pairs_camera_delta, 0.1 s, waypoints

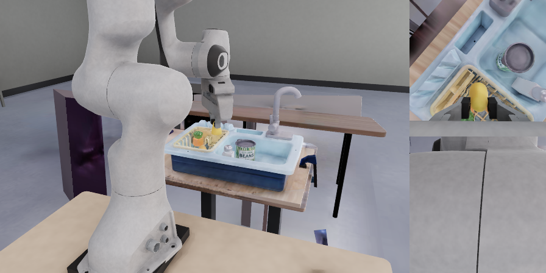R 34 -44 1013, 1 93 35, 29 34 -90, 24. Camera 467, -1 -93 -37

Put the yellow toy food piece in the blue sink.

position x=+34 y=-22 z=-37 rotation rx=+0.7 ry=-0.5 rz=+0.2 grip=-5
